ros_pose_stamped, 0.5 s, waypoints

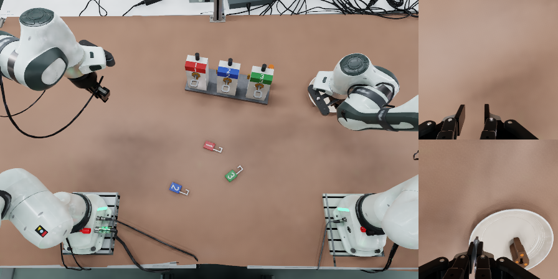R 421 -456 120, 14 -28 -95, 92 39 2, 8. L 379 426 266, -1 1 -100, -51 -86 0, 30. Camera -43 32 1043, 32 2 -95, 0 -100 -2
right_pose: {position: {x: 0.4213, y: -0.4562, z: 0.1197}, orientation: {x: 0.548, y: 0.822, z: -0.077, w: 0.137}}
right_gripper: {position: 0.0078}
left_pose: {position: {x: 0.3790, y: 0.4262, z: 0.2657}, orientation: {x: -0.965, y: 0.264, z: 0.006, w: 0.002}}
left_gripper: {position: 0.0303}

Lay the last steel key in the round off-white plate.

right_pose: {position: {x: 0.4814, y: -0.4831, z: 0.0549}, orientation: {x: 0.496, y: 0.852, z: -0.085, w: 0.147}}
right_gripper: {position: 0.0002}
left_pose: {position: {x: 0.3791, y: 0.4260, z: 0.2657}, orientation: {x: -0.965, y: 0.263, z: 0.006, w: 0.001}}
left_gripper: {position: 0.0301}
